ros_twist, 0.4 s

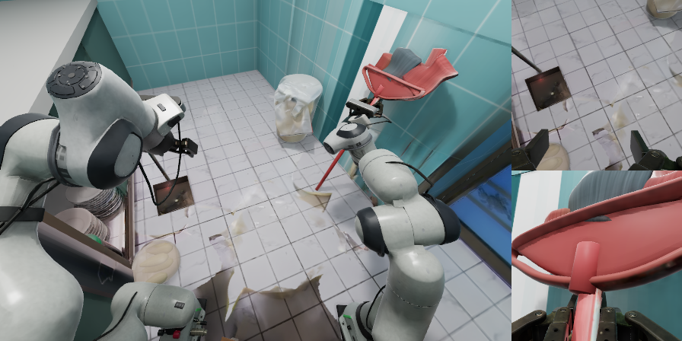R 801 -466 613, 65 -70 29, -75 -66 6, 25. L 350 316 684, 46 -1 -89, -1 -100 0, 88. Camera -66 63 1122, 63 3 -77, 4 -100 0

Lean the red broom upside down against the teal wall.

right_twist: {linear: {x: -0.001, y: -0.001, z: 0.001}, angular: {x: 0.00, y: 0.00, z: 0.00}}
right_gripper: {position: 0.001}
left_twist: {linear: {x: 0.000, y: 0.000, z: 0.000}, angular: {x: 0.00, y: 0.00, z: 0.00}}
left_gripper: {position: 0.088}
